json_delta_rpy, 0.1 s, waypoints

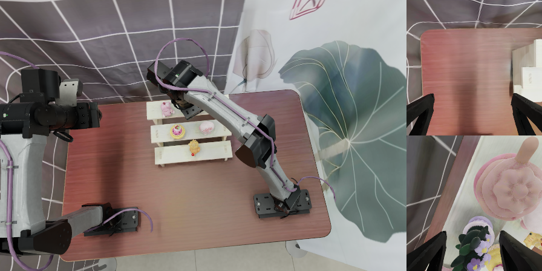R 339 -17 197, 24 -12 -96, -89 -43 -17, 55. L 284 292 297, 40 -3 -91, -3 -100 2, 81. Camera -31 -33 941, 32 -2 -95, -10 -100 -1

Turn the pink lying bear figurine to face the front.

{"right": {"position": {"x": -9.3, "y": 1.2, "z": 32.3}, "rotation": {"roll": 2.6, "pitch": -3.1, "yaw": 0.4}, "grip": 0.62}, "left": {"position": {"x": 15.9, "y": -61.7, "z": -9.5}, "rotation": {"roll": 0.4, "pitch": 3.4, "yaw": 6.4}, "grip": 0.83}}
